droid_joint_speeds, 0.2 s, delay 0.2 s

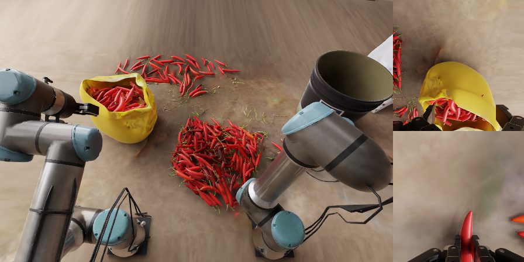R joints 37 -81 129 -138 -90 -15, 362 -558 28, 0 1 -100, 61 79 1, 17. L joints 84 -131 113 -101 -87 -5, 321 417 422, 48 0 -88, 0 100 0, 87. Camera -157 36 1031, 56 -2 -83, 1 -100 3

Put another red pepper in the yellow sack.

[0.00, -0.29, -0.29, 0.57, 0.00, 0.00, 0.80, 0.00, 0.00, 0.00, 0.00, 0.00, 0.00, 0.00]
